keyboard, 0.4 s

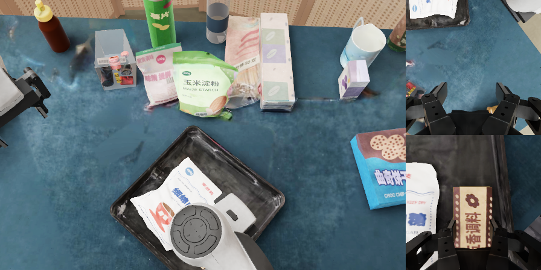R 26 822 113, 11 99 8, 66 -1 -76, 44. L -305 571 275, -1 100 -1, -71 -1 -70, 70. Camera 853, 0 91 41, 100 0 0

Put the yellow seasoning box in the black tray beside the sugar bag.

R> s1 x40 L> x1
